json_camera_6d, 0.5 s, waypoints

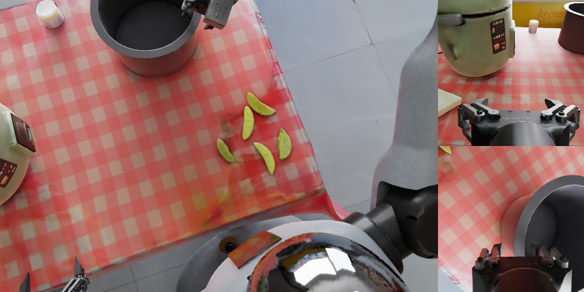R -54 -282 1182, -32 11 94, -90 -34 -26, 50. L -347 245 1071, -24 -60 76, 94 -32 5, 102. Camera 1256, 0 -22 -98
{"right": {"position": [-0.054, -0.282, 1.182], "rotation": [-0.292, 0.933, -0.210, -0.903, -0.341, -0.261], "gripper": 0.050}, "left": {"position": [-0.347, 0.245, 1.071], "rotation": [-0.217, -0.735, -0.643, 0.945, -0.323, 0.050], "gripper": 0.102}}

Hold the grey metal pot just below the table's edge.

{"right": {"position": [-0.061, -0.281, 1.201], "rotation": [-0.293, 0.933, -0.209, -0.903, -0.341, -0.260], "gripper": 0.000}, "left": {"position": [-0.347, 0.245, 1.071], "rotation": [-0.217, -0.735, -0.643, 0.945, -0.323, 0.050], "gripper": 0.102}}
